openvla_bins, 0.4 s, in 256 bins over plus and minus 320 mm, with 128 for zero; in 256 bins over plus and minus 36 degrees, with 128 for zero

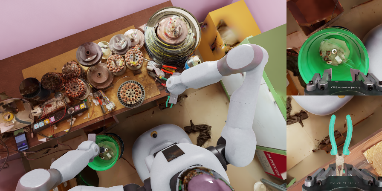R 182 -17 1261, 4 12 99, -97 -22 7, 18. L -285 353 1278, -1 25 97, 100 1 1, 40. Camera 1735, 0 -16 -99

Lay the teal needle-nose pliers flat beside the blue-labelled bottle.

141 128 135 125 150 197 0 128 128 128 128 128 128 101
